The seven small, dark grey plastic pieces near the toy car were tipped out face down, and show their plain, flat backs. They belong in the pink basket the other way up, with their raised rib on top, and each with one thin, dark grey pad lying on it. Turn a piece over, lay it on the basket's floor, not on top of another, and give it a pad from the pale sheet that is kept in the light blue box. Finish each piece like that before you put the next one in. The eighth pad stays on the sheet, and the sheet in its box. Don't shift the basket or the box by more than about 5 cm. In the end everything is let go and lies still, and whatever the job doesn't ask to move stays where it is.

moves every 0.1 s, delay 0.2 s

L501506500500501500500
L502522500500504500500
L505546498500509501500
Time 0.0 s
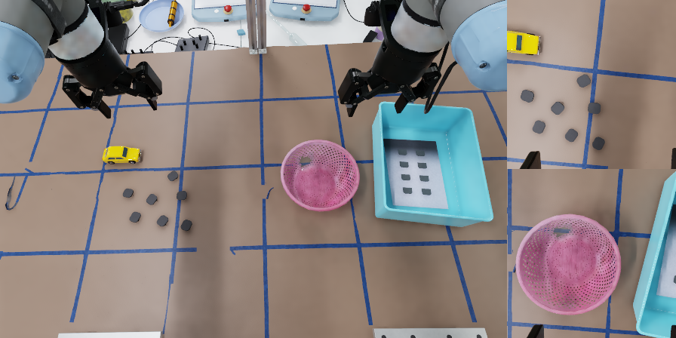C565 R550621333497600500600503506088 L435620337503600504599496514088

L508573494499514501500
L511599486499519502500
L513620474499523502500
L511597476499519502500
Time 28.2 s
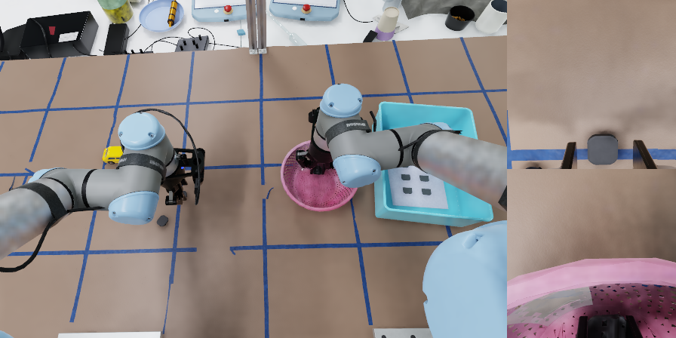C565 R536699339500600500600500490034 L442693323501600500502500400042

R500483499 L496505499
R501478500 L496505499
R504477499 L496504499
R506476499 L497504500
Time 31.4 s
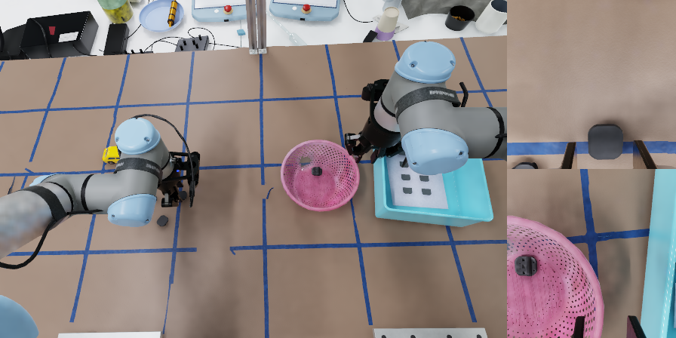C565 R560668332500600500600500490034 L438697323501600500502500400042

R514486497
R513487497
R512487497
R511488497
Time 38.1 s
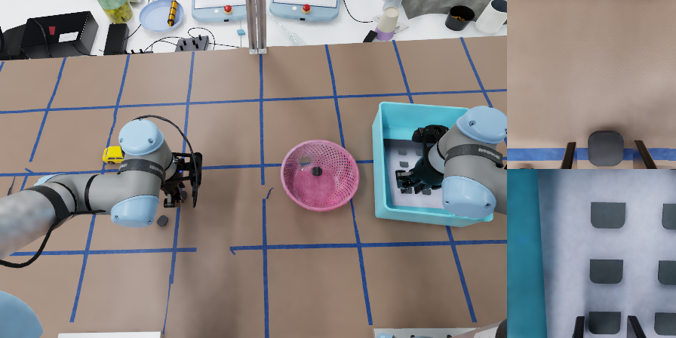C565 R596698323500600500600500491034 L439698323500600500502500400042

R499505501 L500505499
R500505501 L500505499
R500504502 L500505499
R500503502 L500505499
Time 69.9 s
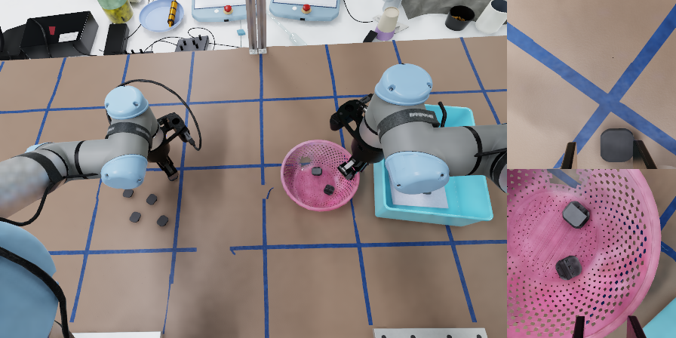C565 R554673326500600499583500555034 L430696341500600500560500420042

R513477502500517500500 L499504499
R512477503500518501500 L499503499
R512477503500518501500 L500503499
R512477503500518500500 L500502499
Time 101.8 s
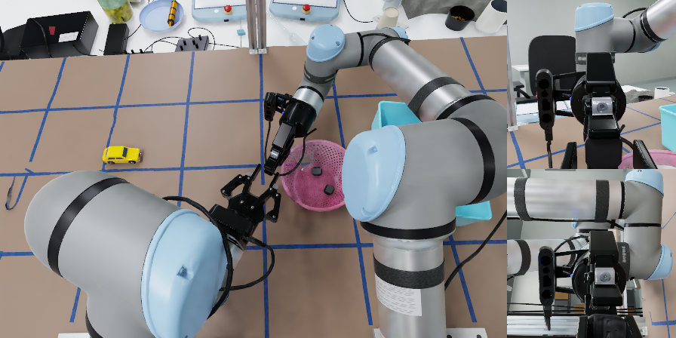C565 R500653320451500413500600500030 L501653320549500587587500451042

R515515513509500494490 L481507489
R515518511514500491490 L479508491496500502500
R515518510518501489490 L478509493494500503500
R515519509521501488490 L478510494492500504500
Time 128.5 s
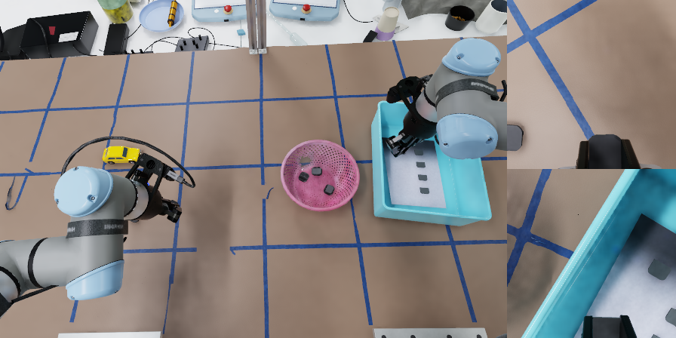C565 R585676342500600499591500541023 L440677308515596526586500450025

R486479499501479500490 L515479505514500492490
R486479499501479500490 L515479505514499492490
R486479499500479500490 L515479505514499492490
R485479499500479500490 L515479504514499492490
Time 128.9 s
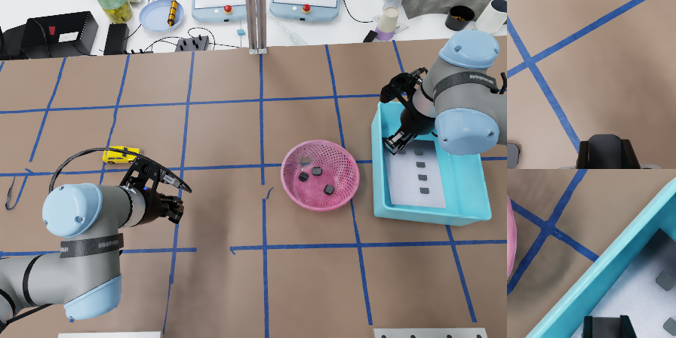C565 R581671341500600500582500557023 L444673309521591536586500450025

R485479499500479500490 L515479504514500493490
R485479499500479500490 L515479504514500493490
R486479499501479500490 L515479504514500493490
R486479499501481500490 L515480504514500492490
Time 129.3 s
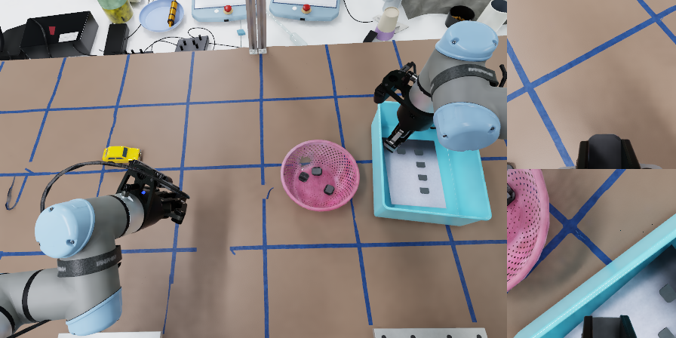C565 R578667341500600499571501570023 L448668310526584547587500450025

R486479499501482500490 L515480504514500492490
R489483500500487500490 L512485503511500494490
R491487500500491500490 L508489502507500496490
R494490501500495500490 L505494501504500498490
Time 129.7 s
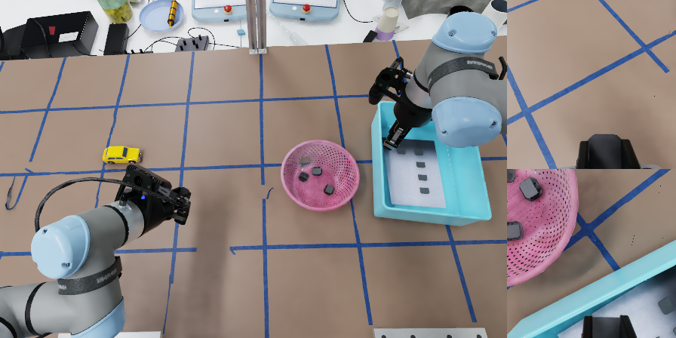C565 R574662340500600500559500581023 L451663311532577556587501450025

R496493501500497500490 L502497500
R497494501 L501498500
R498495501
R498495501
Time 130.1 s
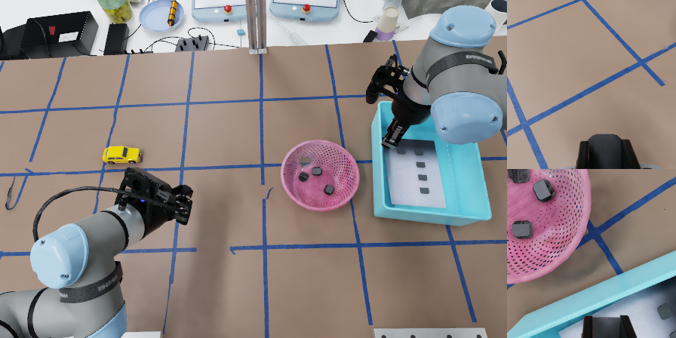C565 R572660340499600500554501584023 L453661312533573560587501450025

R498495501
R498495501501499499490
R498495501
R498495501
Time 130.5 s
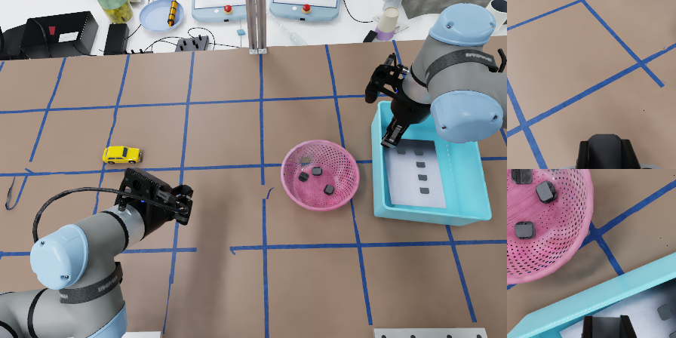C565 R572659340499600499554501584023 L453661312534573560587501450025

R498495501
R499496502
R500497502
R500498501
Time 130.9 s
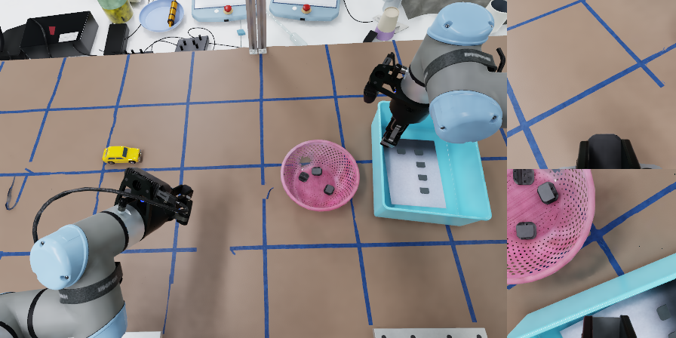C565 R571658340500600500553500585023 L453661312534573560587501450025

R500498501
R501498501
R501498501
hold
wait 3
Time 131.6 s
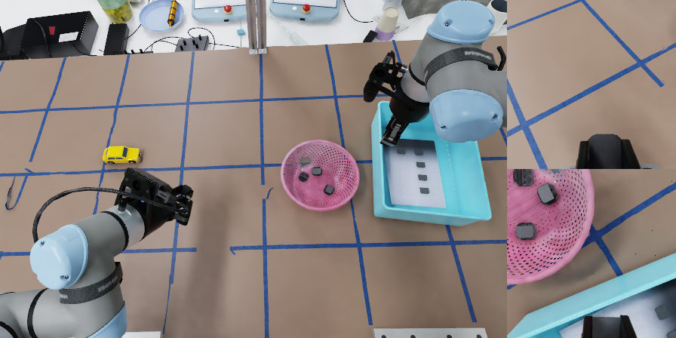C565 R571657340500600500553500585023 L453661312534573560587501450025

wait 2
R487512502
R455539504
R413575502
R418571500
R392592489
R417571487
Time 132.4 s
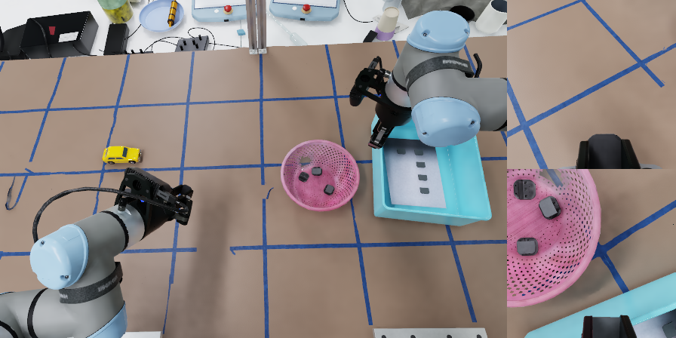C565 R562665341500600501553499585023 L453661312533573560587501450025

R407580477
R419571474
R439554478
R460536483
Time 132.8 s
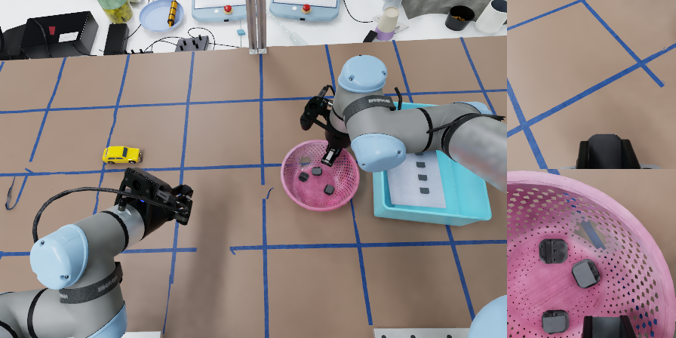C565 R540683339500600501553499585023 L453661312533573560587501450025

R478521489
R489511494
R494506496
R497504498
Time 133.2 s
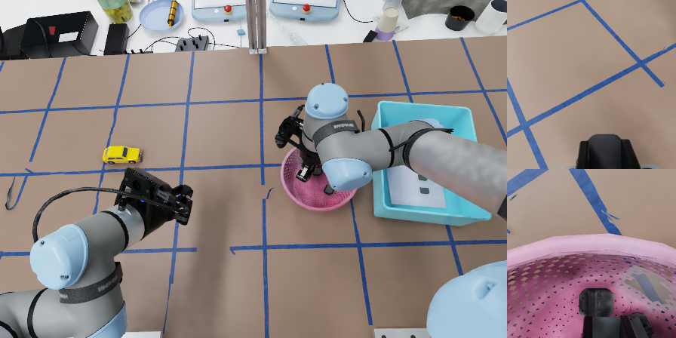C565 R528693335500600501553499585023 L453661312533573560587501450025

R498503498
R499501499
hold
hold
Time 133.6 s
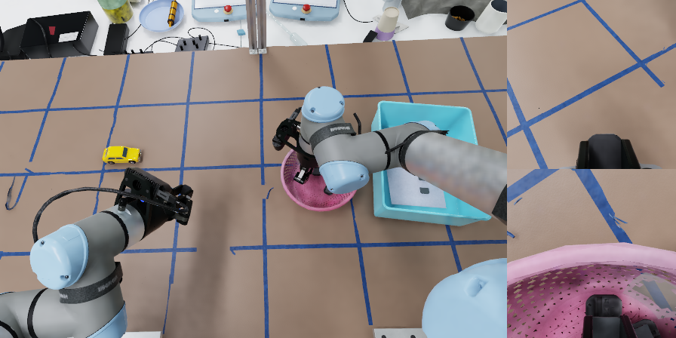C565 R527695335500600500553499585023 L453661312533573560587501450025

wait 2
R500500501 L505496501503500498490
L509493502506500496490
R499501502 L514490502510500494490
R498501502 L518488502512500493490
R498502502 L520488502513500492490
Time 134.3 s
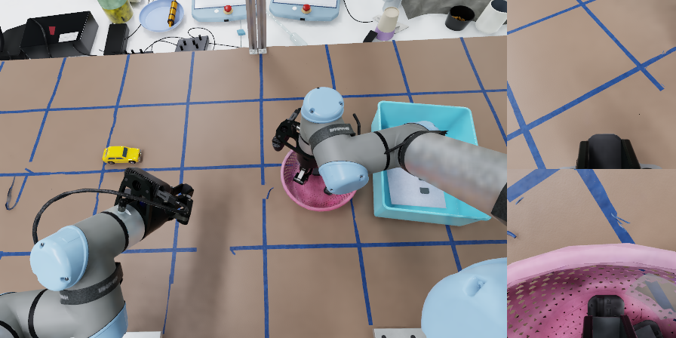C565 R527695334500600500553500585023 L454660312534571561587501450025

R498503502 L522488502513500492490
R497503502 L523490501513500492490
R497503502 L523491501513499492490
R498503501 L524493500513499492490
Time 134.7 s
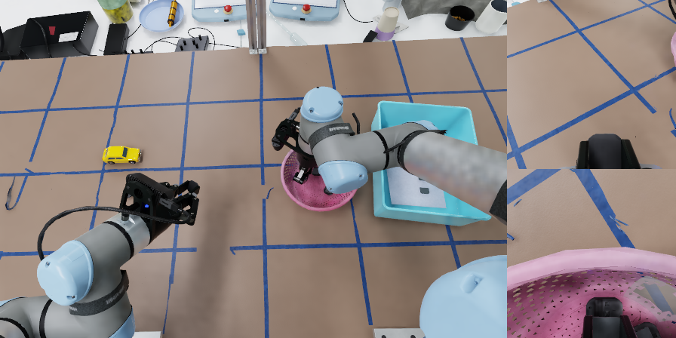C565 R527695335500600500553500585023 L458657313538562568587501450025

R498503501 L524494500514500492490
R498504501 L524496500514500492490
R499504501 L524497500514500492490
R499504501 L525498500514500492490
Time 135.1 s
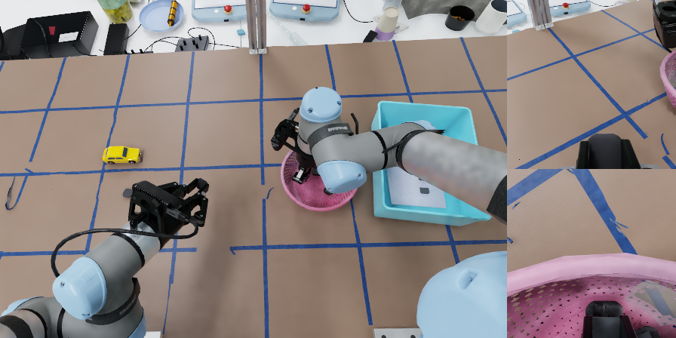C565 R526696335500600500553500585023 L464655314542551575587501451025

R499504500 L525498500513500492490
R499503500500499500514 L525499500513500492490
R499502500500499500508 L524499500514500492490
R499502500500499500508 L524499500514500492490
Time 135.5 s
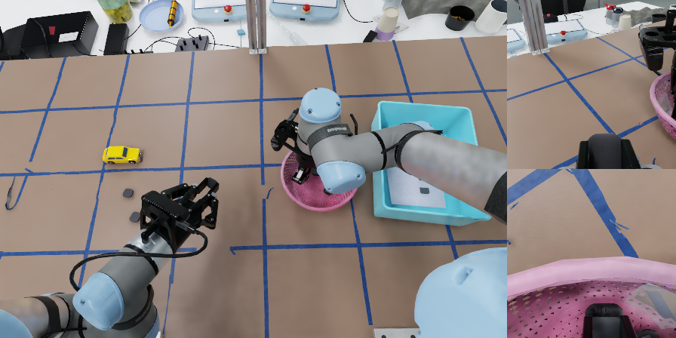C565 R526696335500600500553500585023 L470654314545539580587500451025

R499501500500500500508 L524499500514499492490
R499495500500500500506 L524499500514499492490
R499489500 L525499500514500492490
R499484500 L525499500513500492490
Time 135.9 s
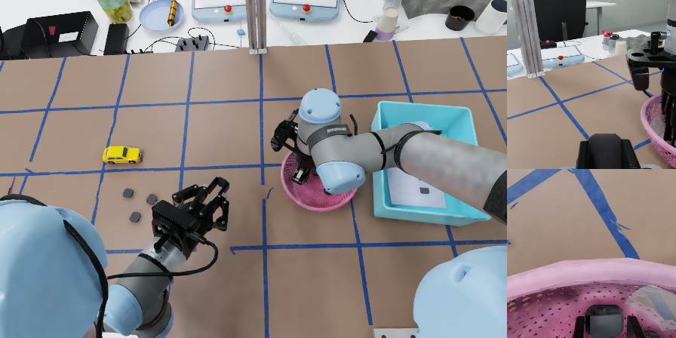C565 R526697335500600500553500585032 L475654314547527584587500451025

R499479500 L525499500513500492490
R498477499 L524499500512500493490
R497476499499500501500 L523499500511500494490
R495476498497500502500 L522500500509500495490
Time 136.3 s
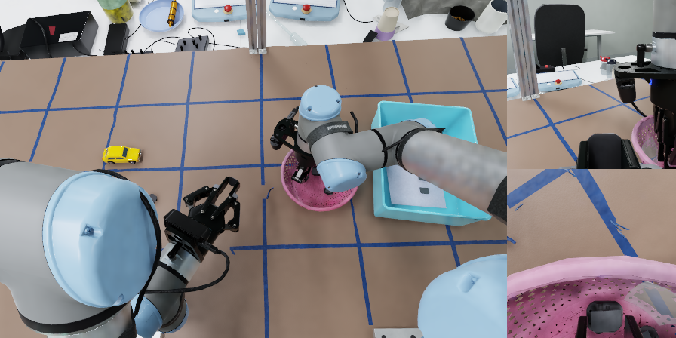C565 R526694335500600500553500585030 L481654314548514586587500451025

R493476497494500504500 L521500500507500496490
R490477495490500507500 L520500500506500496490
R489477494486500509500 L518500501505500497490
R488478494482500511500 L517500501503500498490
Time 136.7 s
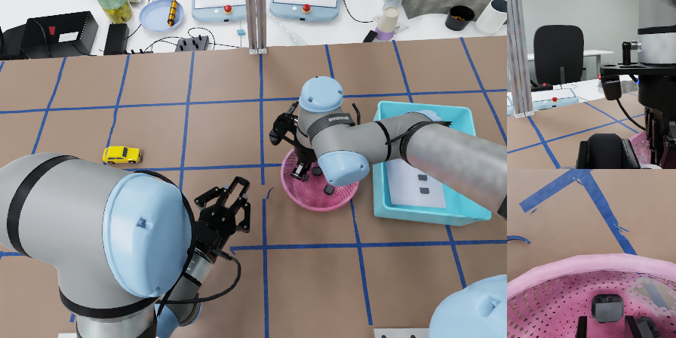C565 R525689335499600497552503585030 L487653314549505587587500451025

R487479493479500512500 L516500501
R486481492477500513500 L514500502
R485482492476500514500 L513501502501500499490
R484482491476500514500 L512500502
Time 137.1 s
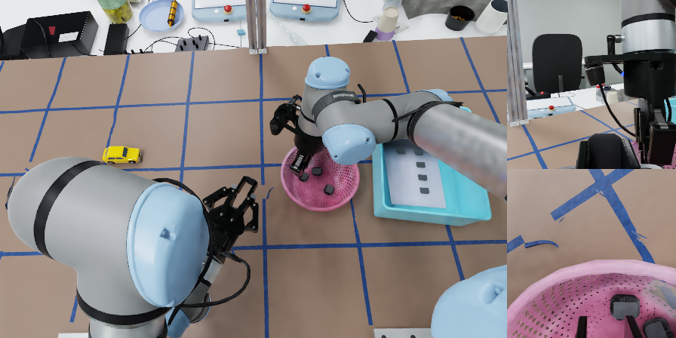C565 R522684333491598484551519584030 L491653314549501587587500451025

R483482491476500514500 L511500503
R483482491476500514506 L510501503
R483482491475499514506 L510501503
R483482492475499514508 L509501503
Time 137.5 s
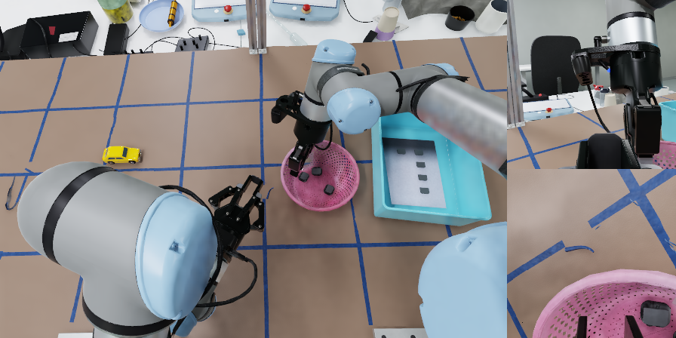C565 R518680331480591465547541578030 L494653315549500587587500451025

R483482492475499515508 L508501503
R483482492475500515506 L507500503
R483482492476500514500 L506500503
R484482492476500514505 L506500503
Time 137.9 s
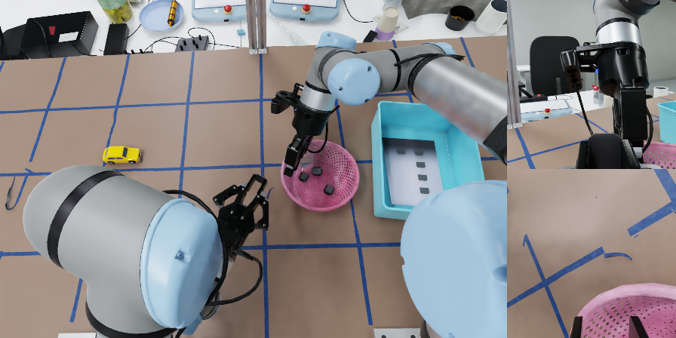C565 R514675329470579446540561568037 L496653315549500587587500451025

R484481492476500514500 L505499503
R484481492475500514505 L505499503
R484481493475500514500 L504499503
R485481493475500514505 L504499503
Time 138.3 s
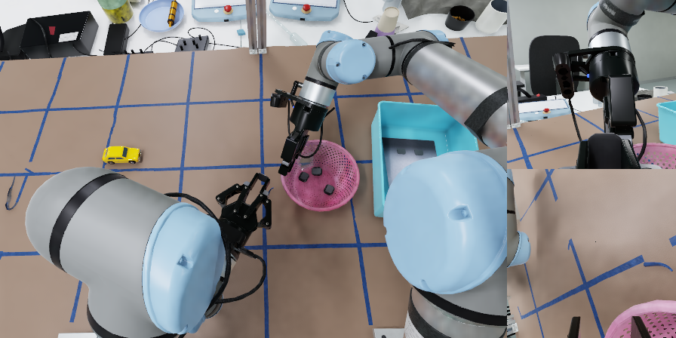C565 R510671327462562432532578554041 L498654316549500587587500451025

R485480493476500514500 L503500503
R489485495481500511500 L502500502
R490485496482500510500 L502500502
R491485496483500510500 L502500502
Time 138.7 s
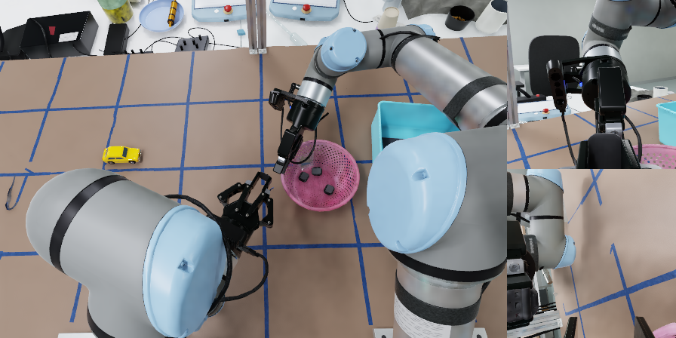C565 R506667325456542421522591536045 L498653317549500587587500451025

R493486496485500509500 L502500502
R493486496485500509500 L502500502
R494486497485500508500 L501500502
R494486497486500508500 L501500502
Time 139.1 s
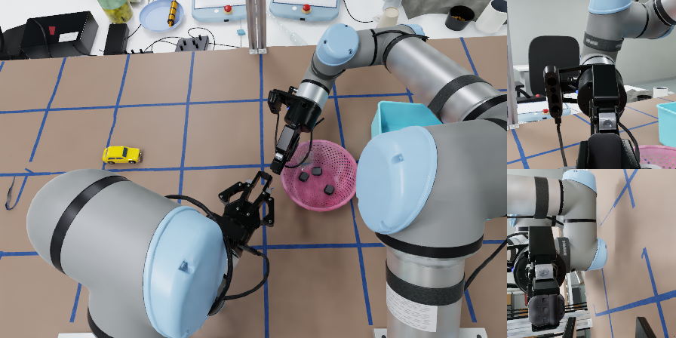C565 R504663324453527416514596523046 L499653317549500587587500451025

R495488497488500506500 L501499502
R496489498490500506500
R496490498492500505500 L501499502
R497490498493500504500
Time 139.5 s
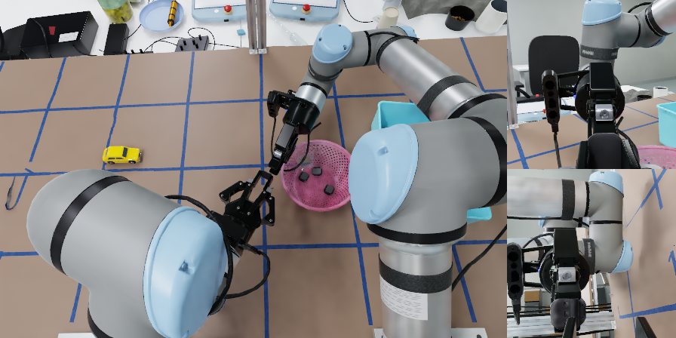C565 R502660323452514413507599512046 L499654318549500587587500451025

R497491498493500504500
R498491498494500503500
R498493498495500503500
R499493499496500502500 L500500501
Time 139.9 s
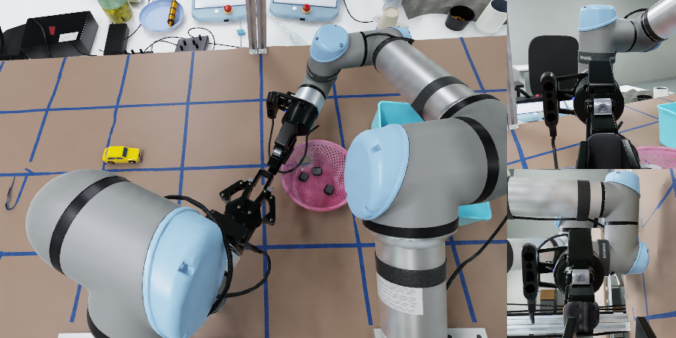C565 R502658322452507413503600506046 L500653318549500587587500451025

R499494499497500501500
R499494499
R499495499 L501500501
R499495499499500501500
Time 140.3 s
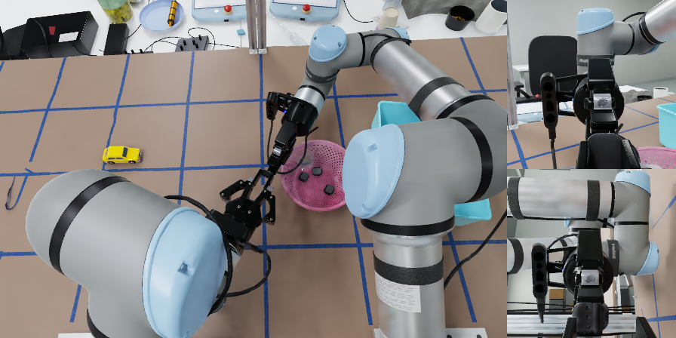C565 R501656322452503412501600502046 L500653318549500587587500451025

R499495499
R499495499
R499495499499500501500
R499495499
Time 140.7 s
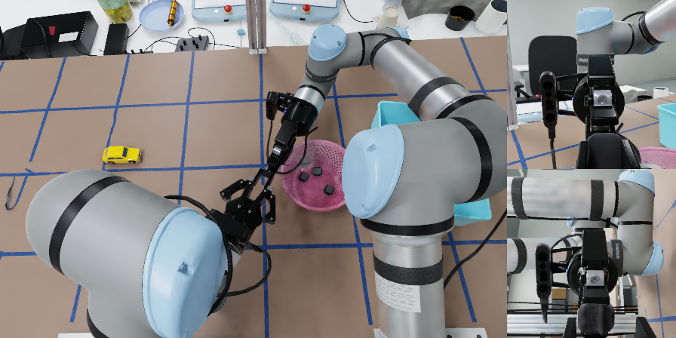C565 R501655322452502412501600501046 L500653319549500587587500451025

R499495499 L500500500
R499496500
R499497500 L500500501
R499497500 L501500502
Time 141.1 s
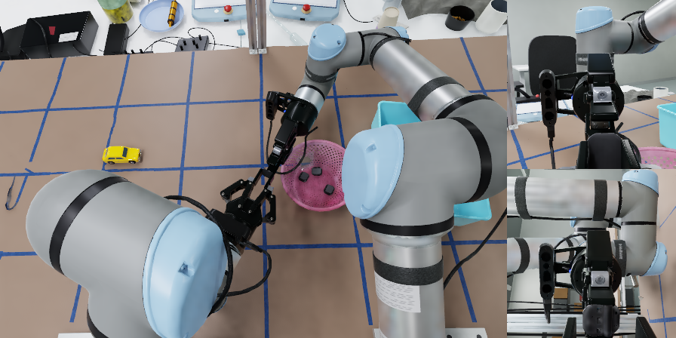C565 R501654321452501412500600501046 L500653319549500587587500451025

R499498500 L501500503
L502500504
L501500503
L501500502
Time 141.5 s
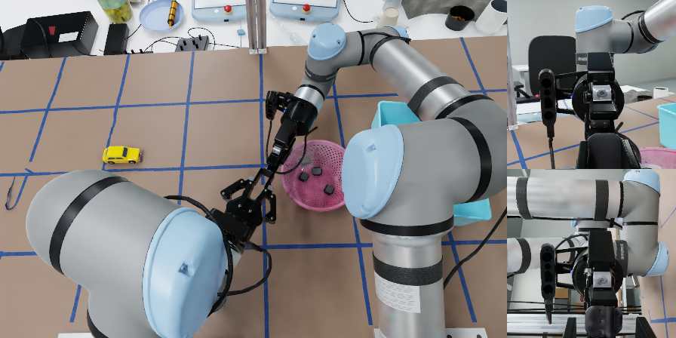C565 R501654321452500412500600500046 L500653319549500587587500451025

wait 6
R499500496 L502500503
R497500493 L504500507
R497501493499500500460 L504500507
R497501494499500500460 L503500506
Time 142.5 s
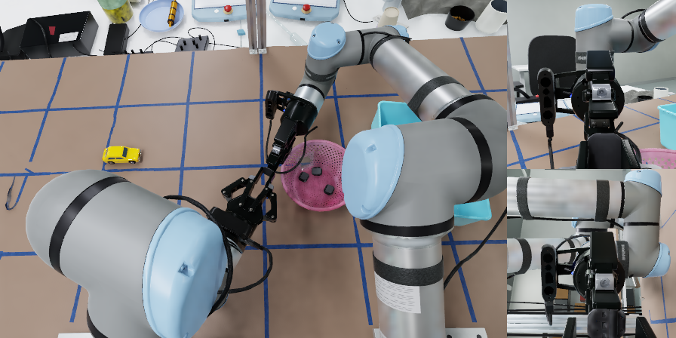C565 R501653321452501412500600501046 L500653320549500587587500451025

R498501496499500500460 L501500503
R499501498
R499501499500500500463
R499500499500500500471
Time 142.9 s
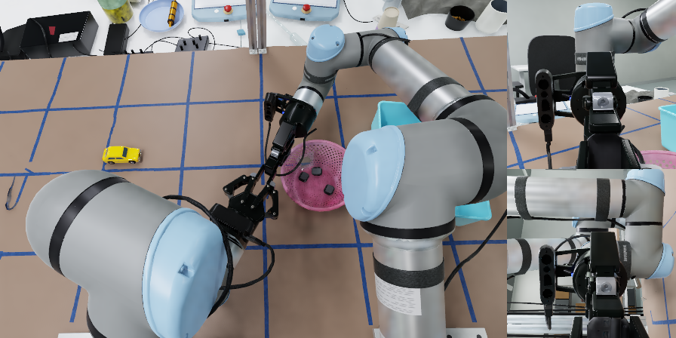C565 R500654320452500412500600500033 L501653321549500587587500451025

R499500499500500500471
R499500499500500500471
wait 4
L500501500500500500517
L500501500500500500517
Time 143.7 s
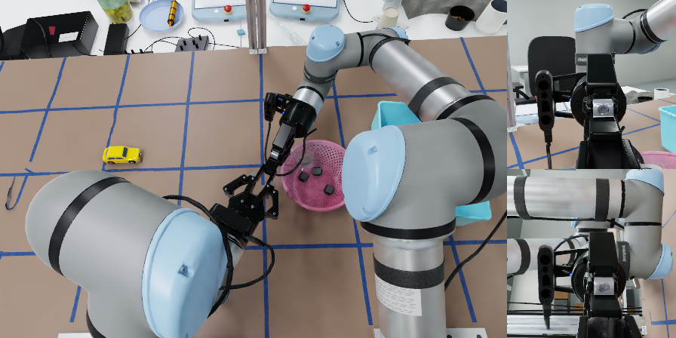C565 R500654320452501412500600501030 L501653321549500587587500451025

L500501500500500500517
L500501500500500500517
L500501500499500500513
hold
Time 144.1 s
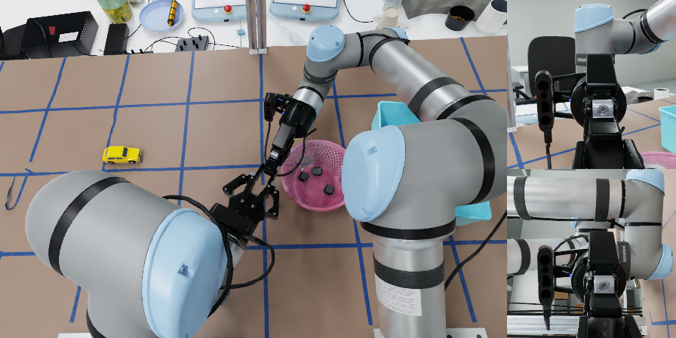C565 R500654320452500412500600500030 L501653321549499587587500451036

hold
hold
hold
hold
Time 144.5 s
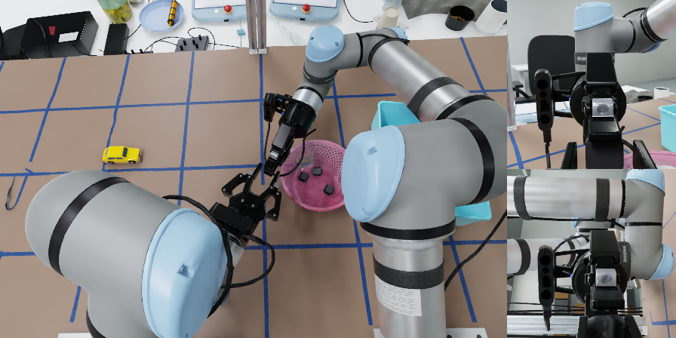C565 R500654320452500412500600500030 L501653322549500587587500451042

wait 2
R504501505 L497500495
R507501510 L493500490
R511504513500501499490 L489501487
R515507514501501499490 L485503487
R517510512503502496490 L482505489499500501500
R518512511505502494490 L480507491498500502500
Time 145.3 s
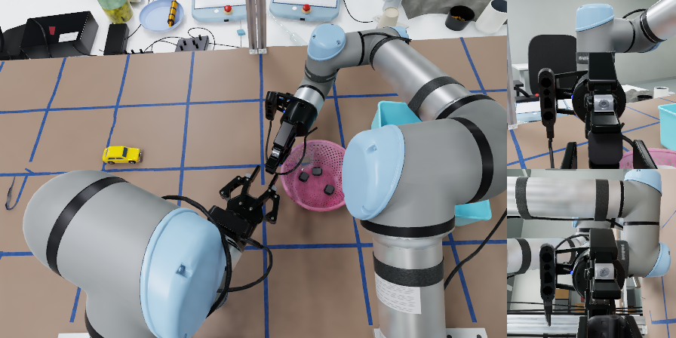C565 R501654321452500413500600500030 L500653320549500587587499451042

R519514509509503491490 L478508494497500503500
R519514508511504489490 L478509496496500503500
R519515507514505487490 L477510498494500504500
R519516506515506485490 L477510499493500505500
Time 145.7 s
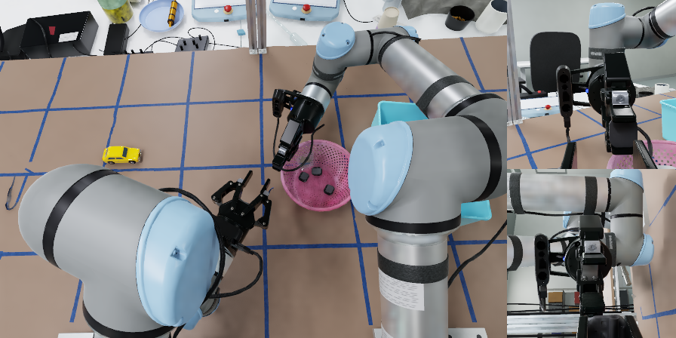C565 R505657324450506414505600504030 L495655317549502587587500451042

R519516505516507484490 L477510500491501506500
R519516505517507483490 L477510501490501506500
R519516505517507483490 L477510501489501507500
R519516506517507483490 L477510501489501507500
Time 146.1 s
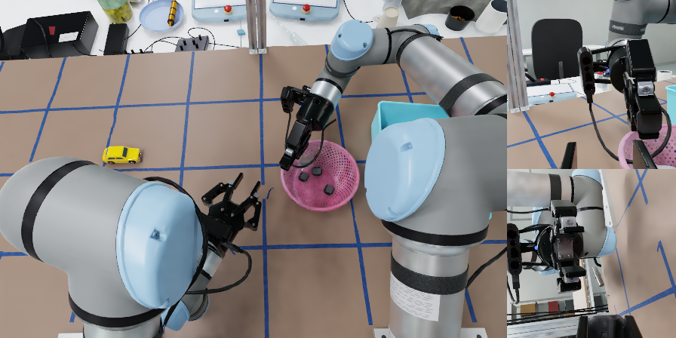C565 R510660325448522417517597515030 L490657317549509587587500451042

R519516506517507483490 L477510501488501507500
R520516506518507483490 L477510501488501508500
R520516506518507483490 L478511501488501508500
R520516506518507483490 L478511501488501508500
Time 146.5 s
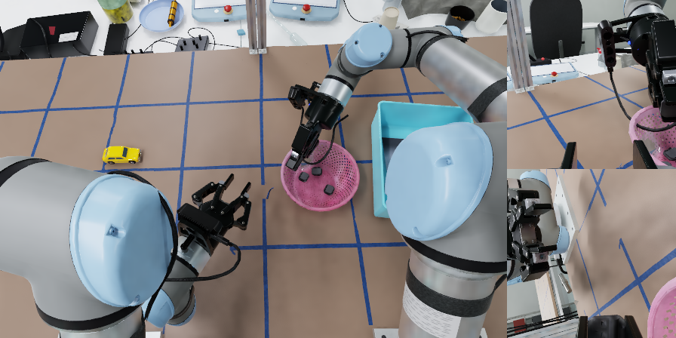C565 R514664326448540425532591527030 L484659317548520585587501450042

R520516506517507483490 L478511501488501508500
R520515506517507483490 L477511502488501508500
R520515506517508483490 L477510502488501508500
R520515506517508483490 L477510502487501507500
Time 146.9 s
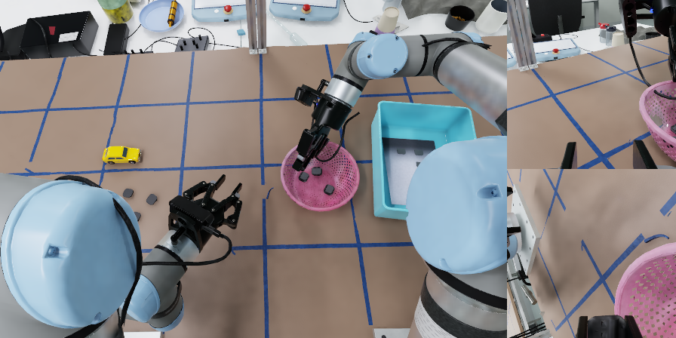C565 R519668327451558435546581537030 L479662318547532582586502450042

R520515506518508483490 L477510501487501507500
R520515507518507483490 L477510501487501507500
R520515507518507482490 L477511501488501508500
R520515507517507482490 L477511501488501508500
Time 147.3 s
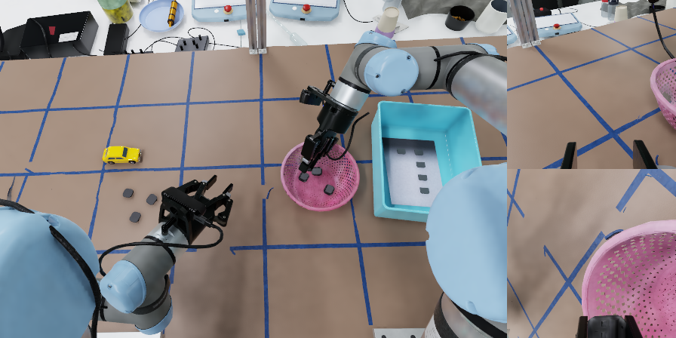C565 R524672328457573447559567544030 L473664318545543578586502449042

R519515506517507482490 L477511501488501508500
R520515506517507483490 L477510501488501508500
R520515506517507483490 L477510501488501508500
R520514506518507483490 L477510501488501508500
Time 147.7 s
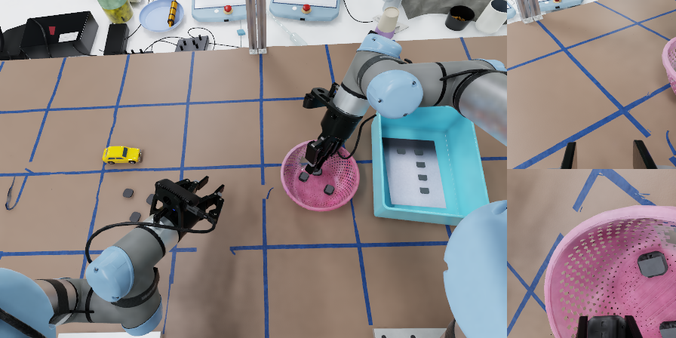C565 R529676330466585460571551549030 L468667319543554573585502448042

R519515506518507483490 L477509502488501508500
R519515506518507483490 L476509502488501508500
R518516506517507483490 L476509502487501508500
R517516506517507484490 L477509502488501507500
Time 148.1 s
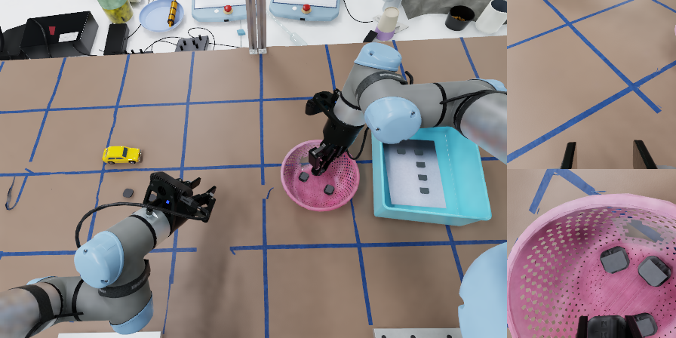C565 R534680331477594475580533551030 L462669319539564566585502447042

R513512505513505487490 L482507502490500506500
R511512504512505489490 L483506502491500505500
R509512503510504490490 L484506502492500505500
R508511503509504492490 L485505502493500505500
